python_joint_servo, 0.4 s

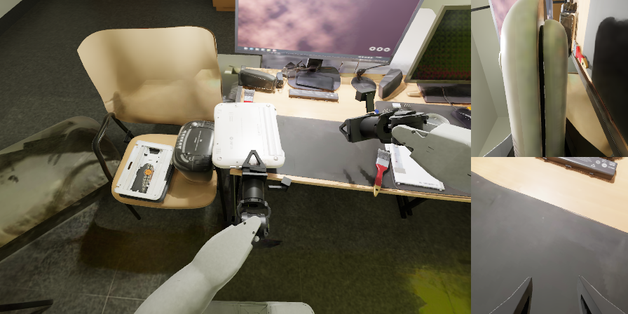R joints -37 -61 55 105 -85 -37 -28, 640 -273 127, 65 18 -74, 26 -97 0, 40. L joints 0 20 -43 -105 -80 43 2, 544 22 102, 100 -3 1, 1 5 -100, 30. Torso joints -375. Base. Camera 162 63 686, 54 2 -84, 2 -100 -1
right.servo_j([-0.651, -1.071, 0.954, 1.830, -1.484, -0.642, -0.491])
right.gripper.move(0.040)
left.servo_j([-0.007, 0.350, -0.745, -1.825, -1.400, 0.758, 0.040])
left.gripper.move(0.030)
torso.move(-0.375)
base.move(0.000, 0.000, 0.000)

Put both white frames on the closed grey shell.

left.gripper.move(0.000)
base.move(-0.015, -0.014, -0.039)
